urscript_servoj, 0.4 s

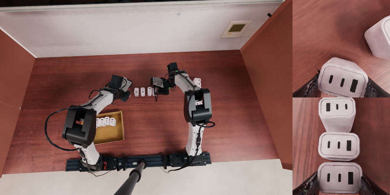R joints 6 128 91 -46 -36 -77, 428 -100 44, 3 61 -80, 100 -6 -2, 43. L joints -17 113 68 -21 7 15, 416 99 41, 36 -25 -90, -56 -83 0, 44. Camera 49 -18 915, 36 -2 -93, -5 -100 0
servoj([0.1064, 2.2413, 1.5954, -0.7949, -0.6324, -1.3482]) # right
rq_move(138) # right
servoj([-0.3001, 1.9764, 1.1877, -0.3610, 0.1204, 0.2689]) # left
rq_move(134) # left

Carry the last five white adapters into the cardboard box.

servoj([0.1335, 2.2651, 1.6665, -0.8405, -0.6378, -1.3898]) # right
rq_move(173) # right
servoj([-0.2774, 2.0734, 1.3729, -0.5156, 0.3165, 0.6844]) # left
rq_move(172) # left
